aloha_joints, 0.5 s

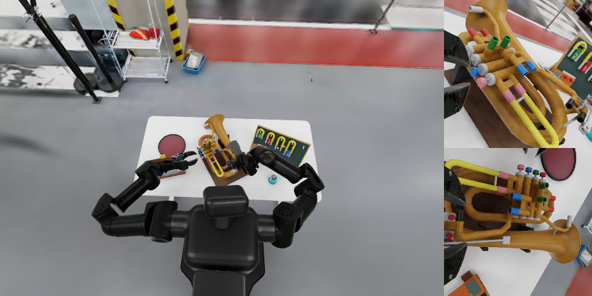R joints -54 -39 51 -123 -128 63 -83, 418 -43 228, 52 25 -81, 57 -81 12, 55. L joints 2 69 -20 -120 4 7 -26, 457 186 148, 55 -61 -57, -79 -15 -59, 26. Camera -147 -10 1415, 47 3 -88, 5 -100 -1
[0.030, 1.196, -0.344, -2.089, 0.075, 0.125, -0.460, 0.27, -0.949, -0.680, 0.899, -2.142, -2.242, 1.103, -1.456, 0.57]

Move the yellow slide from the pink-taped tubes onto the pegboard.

[0.030, 1.196, -0.344, -2.089, 0.075, 0.125, -0.460, 0.26, -1.087, -0.557, 1.133, -2.072, -2.355, 0.846, -1.535, 0.62]
